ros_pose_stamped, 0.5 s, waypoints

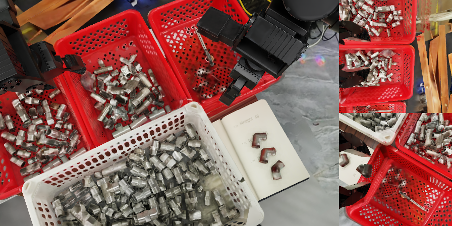R 435 -162 130, 8 9 -99, 73 -68 0, 36. L 502 208 185, 31 -12 -94, 25 -95 21, 31. Camera 164 31 806, 33 -5 -94, -16 -99 0
right_pose: {position: {x: 0.4352, y: -0.1623, z: 0.1304}, orientation: {x: -0.915, y: -0.400, z: -0.056, w: 0.023}}
right_gripper: {position: 0.0359}
left_pose: {position: {x: 0.5022, y: 0.2083, z: 0.1849}, orientation: {x: 0.976, y: 0.141, z: 0.146, w: 0.084}}
left_gripper: {position: 0.0313}

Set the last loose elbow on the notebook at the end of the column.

right_pose: {position: {x: 0.3829, y: -0.2031, z: 0.1132}, orientation: {x: -0.970, y: -0.236, z: -0.060, w: 0.012}}
right_gripper: {position: 0.0000}
left_gripper: {position: 0.0319}
